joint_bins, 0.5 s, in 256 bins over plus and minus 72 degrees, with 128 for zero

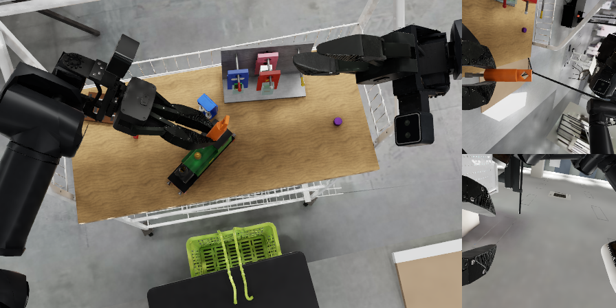R joints -45 -56 33 -75 53 -74 -55, 424 -183 474, 3 87 50, -24 -48 85, 44. L joints -56 23 -50 -75 26 32 -90, 419 -41 228, -47 -80 -37, -87 36 34, 19. Camera 205 -27 979, 23 -6 -97, -24 -97 0

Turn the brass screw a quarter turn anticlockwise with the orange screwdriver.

115 125 134 122 167 133 115 117 125 121 121 145 137 114 127 0
